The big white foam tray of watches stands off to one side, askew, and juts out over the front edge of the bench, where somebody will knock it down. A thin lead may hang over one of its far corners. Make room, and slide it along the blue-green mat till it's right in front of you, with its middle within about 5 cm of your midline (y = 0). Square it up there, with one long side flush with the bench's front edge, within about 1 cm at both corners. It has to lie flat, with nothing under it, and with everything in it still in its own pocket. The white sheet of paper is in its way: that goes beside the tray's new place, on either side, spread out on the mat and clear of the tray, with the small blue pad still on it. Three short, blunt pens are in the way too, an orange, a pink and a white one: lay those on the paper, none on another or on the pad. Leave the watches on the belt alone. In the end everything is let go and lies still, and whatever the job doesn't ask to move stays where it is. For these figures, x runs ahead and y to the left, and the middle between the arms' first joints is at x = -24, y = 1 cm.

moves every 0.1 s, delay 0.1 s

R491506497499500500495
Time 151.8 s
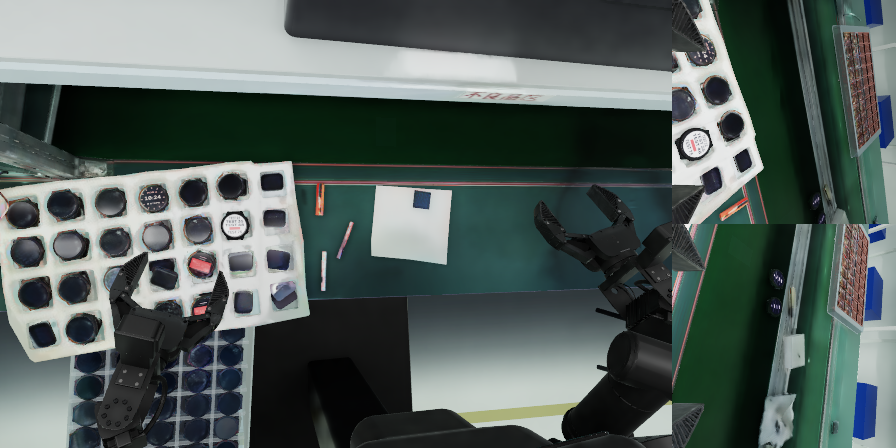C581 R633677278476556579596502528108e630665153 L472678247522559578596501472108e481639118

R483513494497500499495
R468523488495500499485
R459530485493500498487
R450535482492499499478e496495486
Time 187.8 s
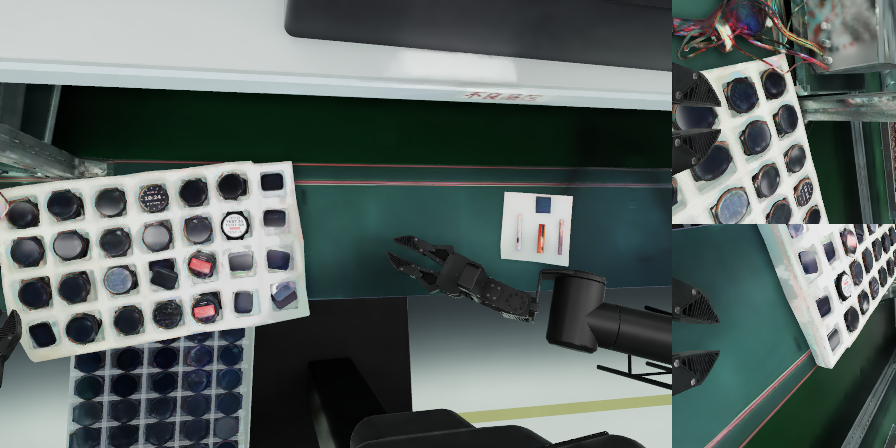C581 R562712249430560538547499588023e676625203 L395698221519561577597500475019e453633130

R433497493505505510489 L456514487500499500490
R441497494504505509490e466547501 L467520491500499500487
R450498495504505508494e467542495 L478525495500499500492
R467499497502504506491 L490522498
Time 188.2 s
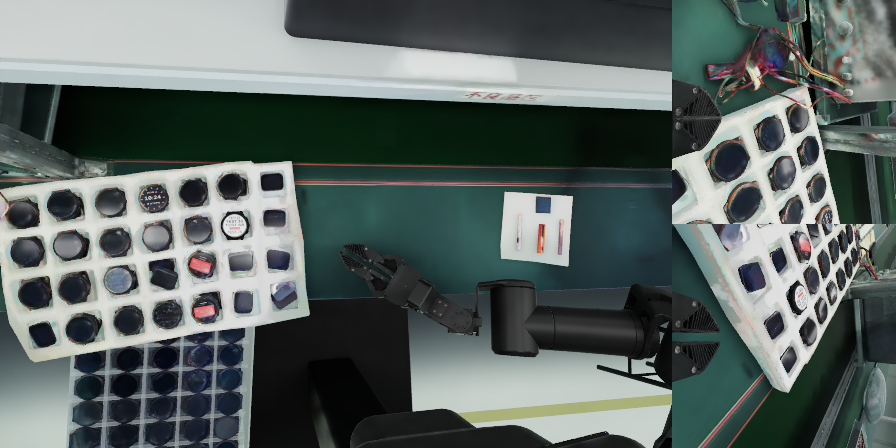C581 R537710248426548548554499584007e663643208 L380705216519561577597501476001e445637142

R478500497501502503495 L496515501
R491499501 L499507501
R496499499 L500502501
hold
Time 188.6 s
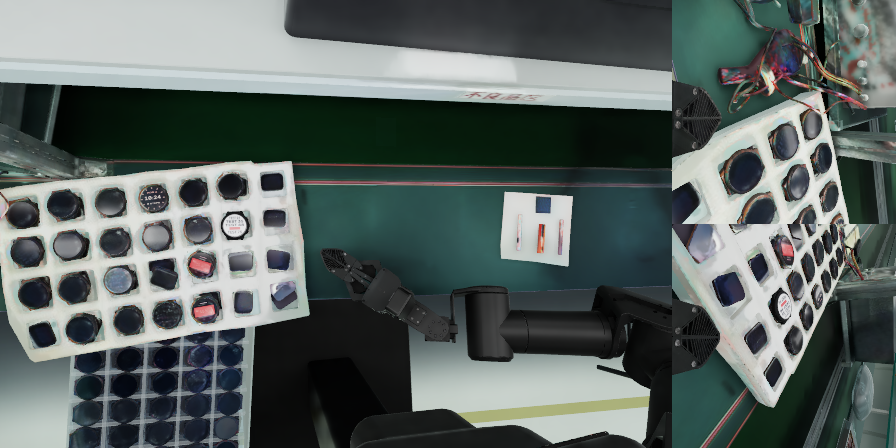C581 R530710247426544551556500583000e656650207 L379710216518561577597500476000e443639148

hold
R499508501 L502508502
R498516501 L503516502
R495526499 L504526503
R493532498 L505531504
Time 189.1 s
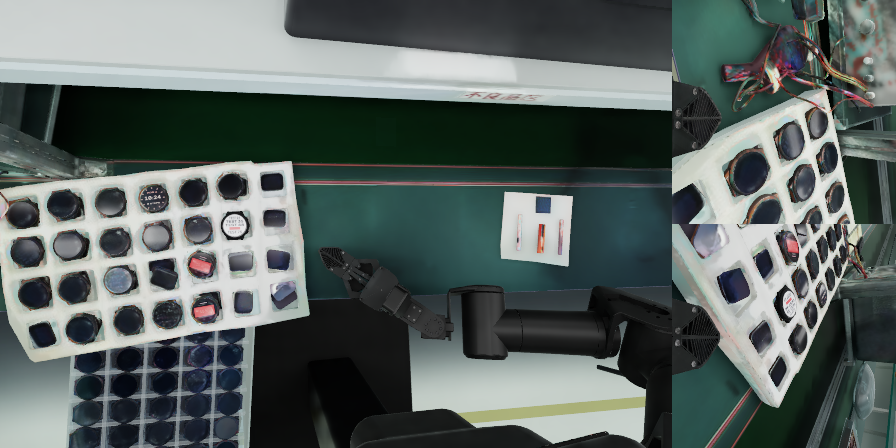C581 R529714247426544551557500582000e654652207 L379715216519561577597501476000e443641151

R490525497 L509524505
R488515497 L512514505e508507494
R486504497e489509495 L513506502e511503480
R488500497e492508495 L513502498
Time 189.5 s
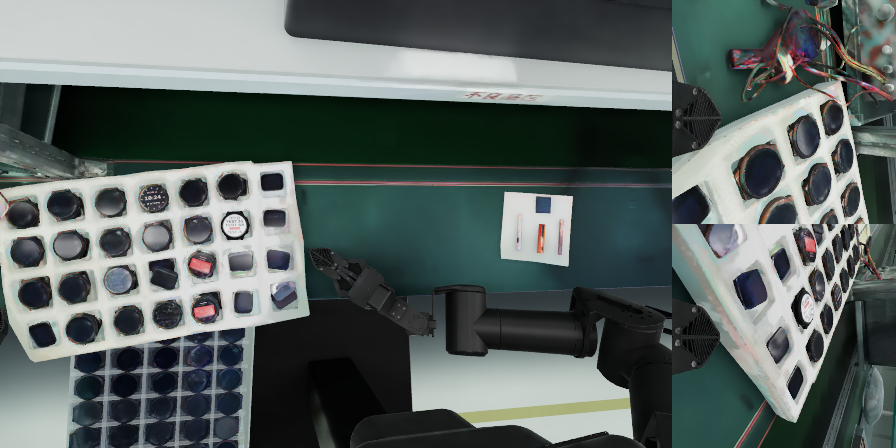C581 R525723246426544551556500583000e649656206 L383723218518561577597501476000e443645155

R490496497 L514499497
R491493497 L519498496
R489490496 L520496497
R488487494499498503500 L521496500500504498500
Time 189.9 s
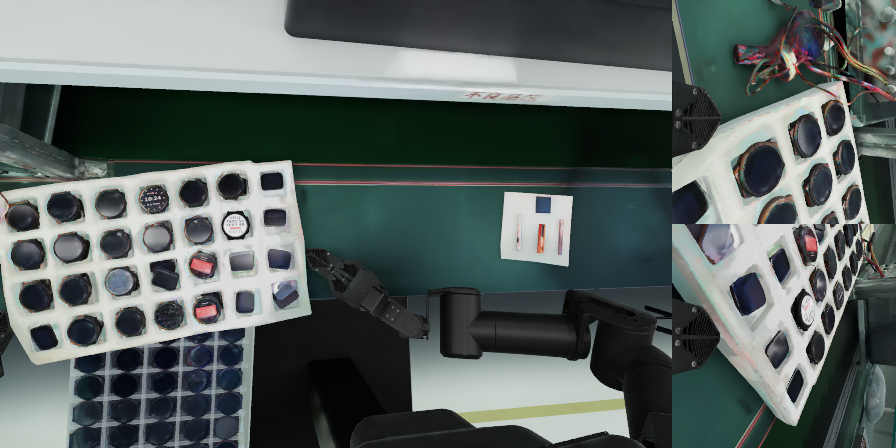C581 R524723246428545552558498581000e647658205 L384722216514562577598502480000e447644147

R487488493499498503500 L519498502500504498500
R487488493500498504500 L518500503500505498500
R486488492500497504500 L517501505500505498500
R486488492499497504500 L516501506501505498500
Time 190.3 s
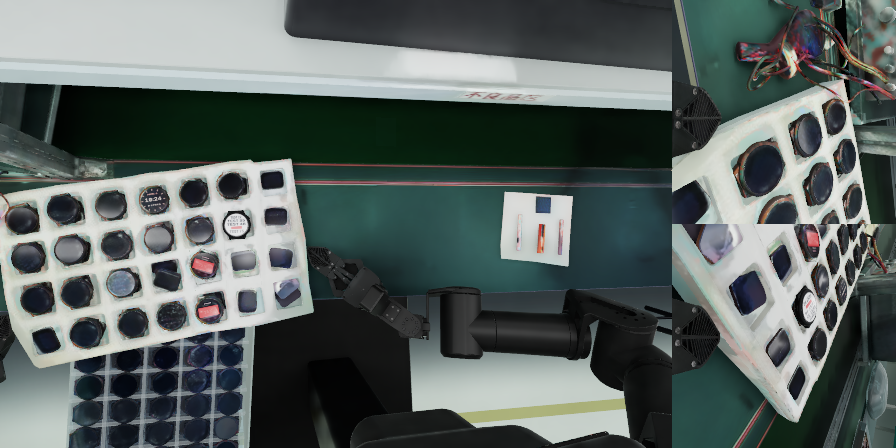C581 R524723247429546553559497581000e647658205 L385721215514563577598502481000e449643143

R485488491499497504500 L516500506501505498500
R485488491499497504500 L516500505501504498500
R485488491499497504500 L516500505501504498500
R485488491499497504500 L516500505501505498500
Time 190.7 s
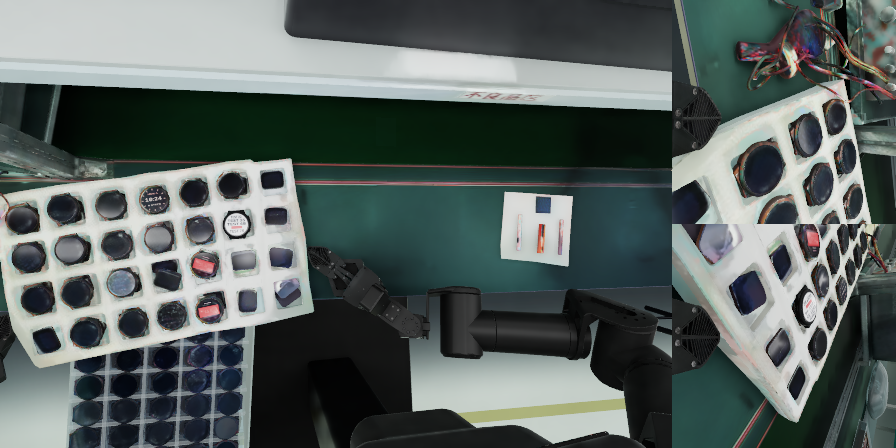C581 R525723247429546553559497581000e647658205 L385721215513563577598503481000e449643143

R485487491500497504500 L515500506501505497500
R485487491500497504500 L515500506501505497500
R485488491499497505500 L515500506501505498500
R485488491499497505500 L515500506501505498500
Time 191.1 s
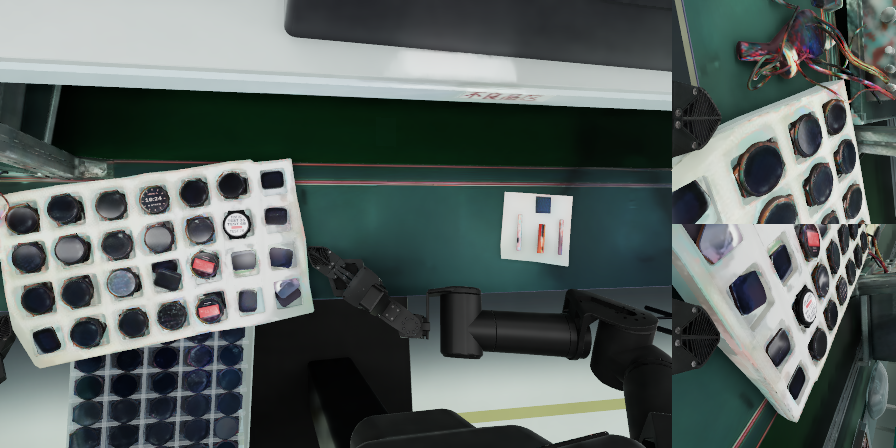C581 R525723247429546553559497581000e647658205 L385721215513563577598502481000e449643143

R485488491499497504500 L515500506501505498500
R485488491499497504500 L515500506501505498500
R485488491499497504500 L515500506501505498500
R485488491499497504500 L515500506501505498500
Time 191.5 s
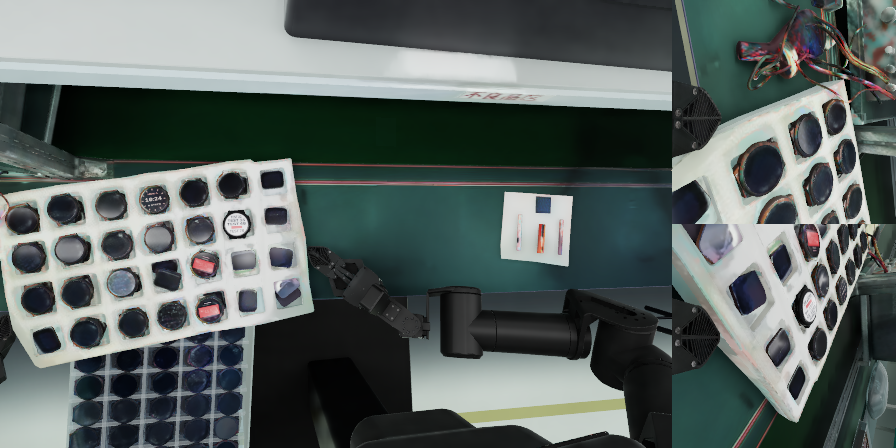C581 R525723247429546553559497581000e648658205 L385721215513563577598502481000e449643143

R485487491499497504500 L515500506501505498500
R489486491499497504500 L517500505501505498500
R493484492500497505500 L519500505501505498500
R501484493500497505500 L526500505501505498500
R506484492499497504500 L530500504501504498500
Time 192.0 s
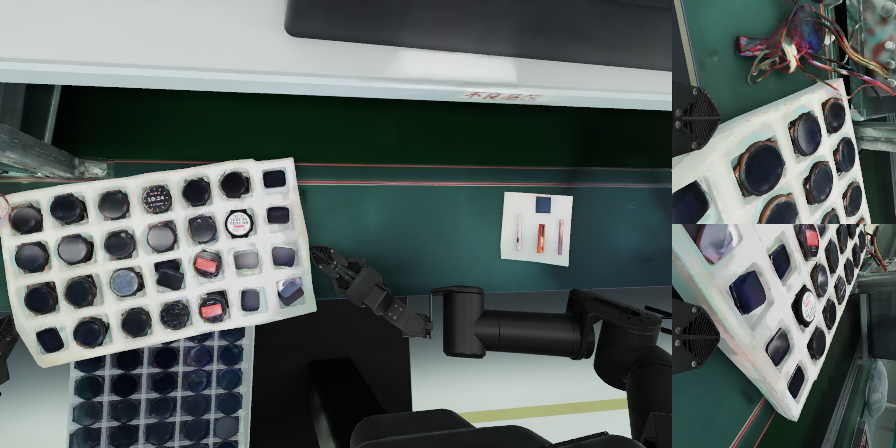C581 R527722248429546554559497581000e649657205 L387722215515563577598502480000e450643142

R513486491499497504500 L537499504501504499500
R517487491499497504500 L542498504501503499500
R523488492500497504500 L548498504501503498500
R525488491500497504500e525483484 L551498505501504498500
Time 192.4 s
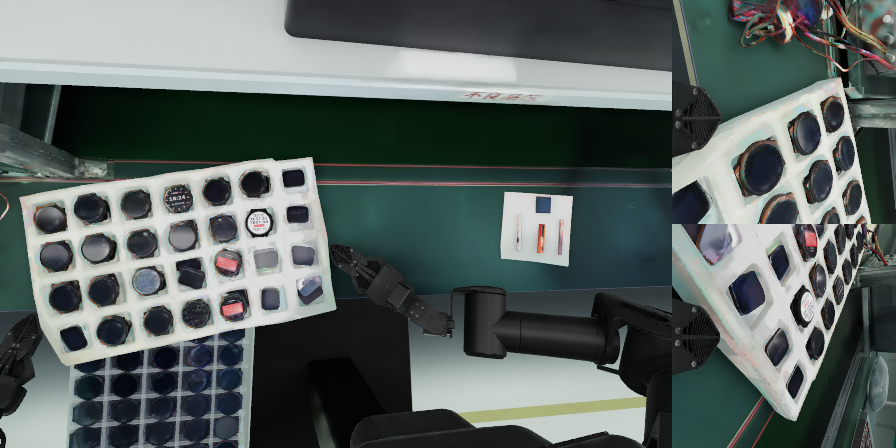C581 R537722248429546553559497581000e657651203 L398722215515562577598502480000e457642134

R527489491499497504500e524482483 L553498505501504499500
R527489492499498504500 L554498505501504498500
R527489493500498504500 L554497506501504498500
R526490493500498504500 L553497508501504498500
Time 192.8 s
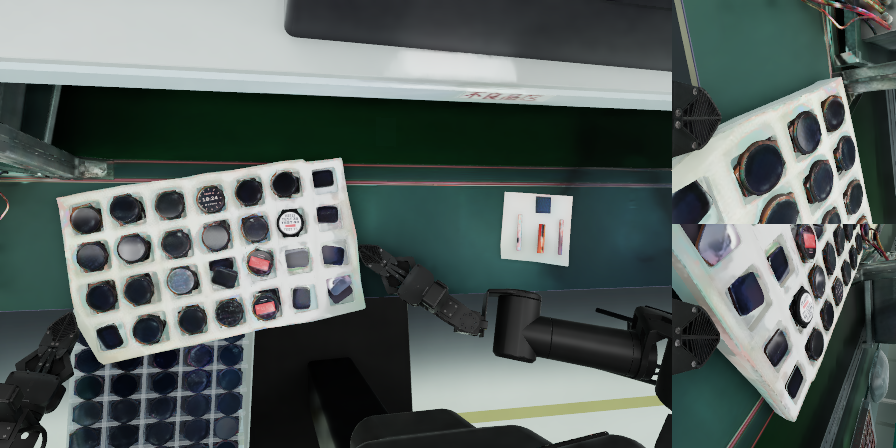C581 R553721248428546553558498581000e667643198 L414722215514563576598502480000e466640125

R527491494500499503500 L554497511501504498500
R528491494499499503500 L554497515502505497500
R527491495499499504500 L554496519502506497500e501488491
R527492497500500504500 L553496522502506497500e495486493
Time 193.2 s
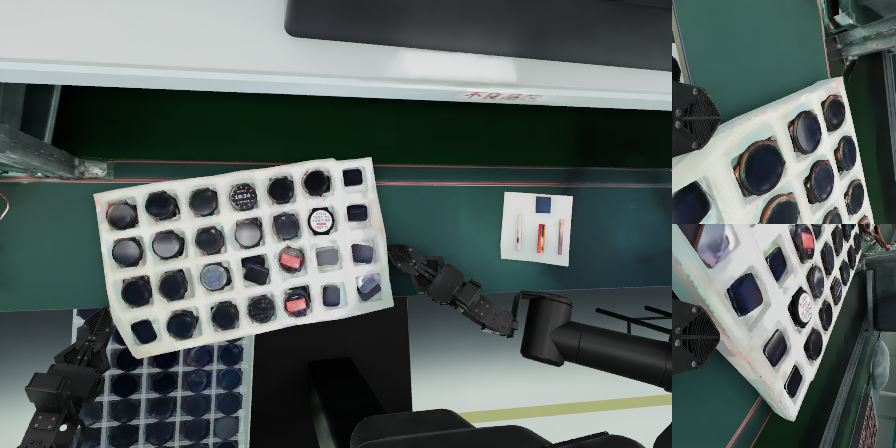C581 R568721249429546554560498580000e674635194 L429722218515563576598502479000e473637120

R526493498500501503500e509487487 L553496523501507497500
R525493498500501503500e508488487 L552496525502507497500
R525493498500501503500 L551494528503507497500
R524493498500501503500 L551494529503507497500e490498503
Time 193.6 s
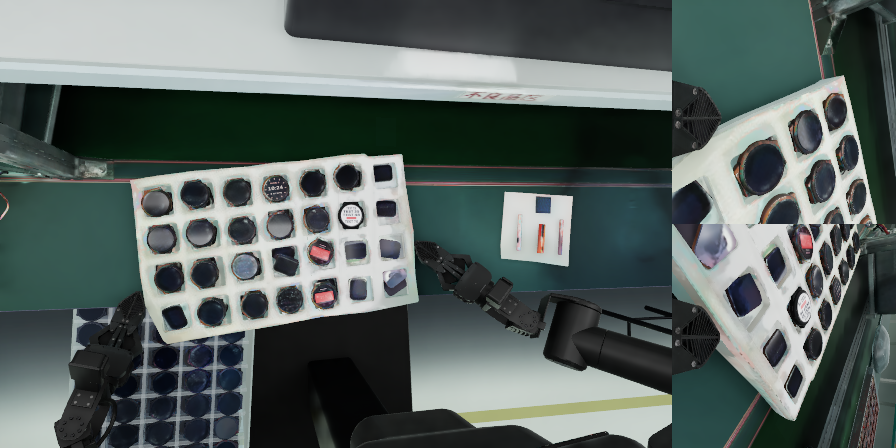C581 R583721250431545557563498578000e677629190 L443722225518564575597502474000e472634118

R523493499500501503500 L551493529502507497500e487498504
R524494499500501503500 L553493526501508497500
R525494499500501503500 L554493525502507497500
R525495499500501502500 L555493526503507496500
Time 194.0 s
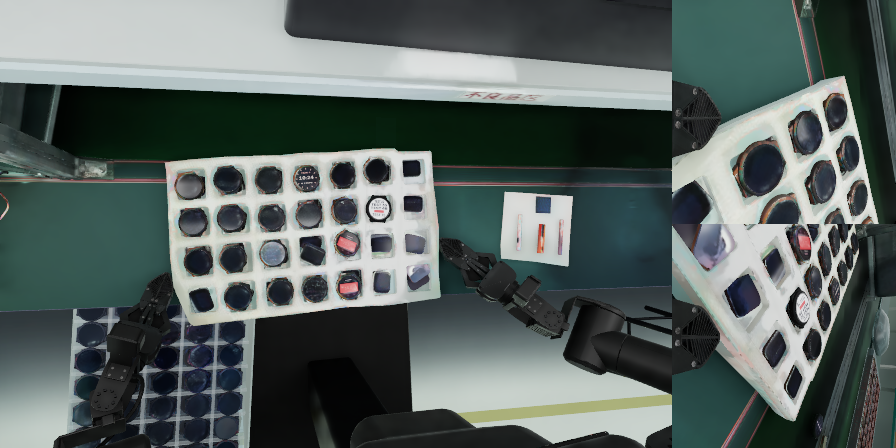C581 R597720252434545560567499575000e680625188 L456722234521564574595503470000e469634120

R526496498500501502500 L556493524502507495500
R527497498 L558493521502507495500e495507508
R525498497500499502500 L556493517502506496500e497505506
R523498496 L554493512502505496500
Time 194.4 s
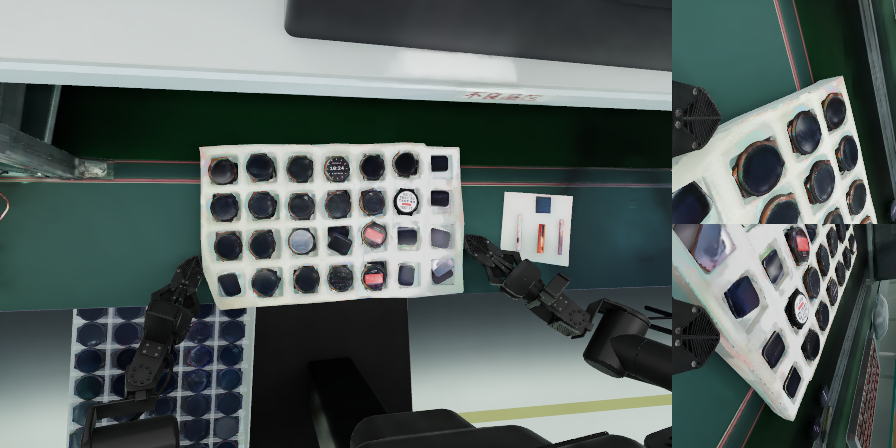C581 R612720254436544563569499572000e681621187 L470722242524564573594504466000e468637122

R516498494500499501500 L548493508502504495500
R511498494 L543493505501504495500
R503499494 L534493503501504495500
R499499494499497502500 L530493502501504495500
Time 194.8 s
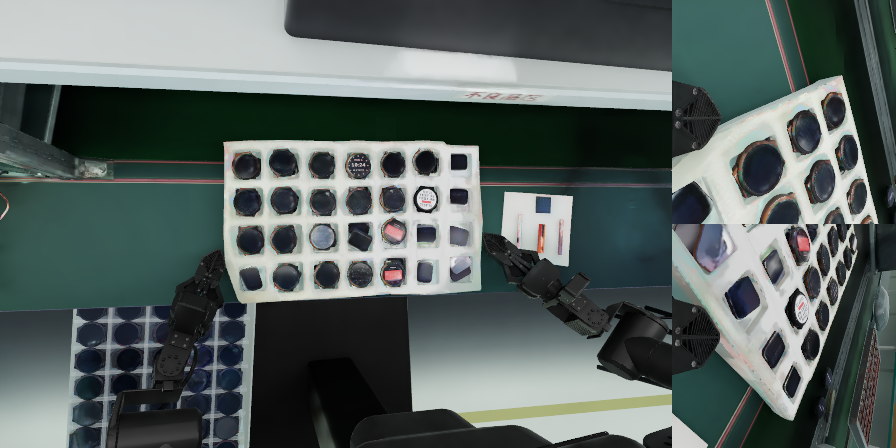C581 R621720254437544564571498571000e682620186 L479722244525564573593504464000e469639123

R494499493499497502500 L525493502502503495500
R491499493 L523493502502503495500
R490499493 L522493502501503495500e497499501
R490498493500498502500 L521493502501503495500
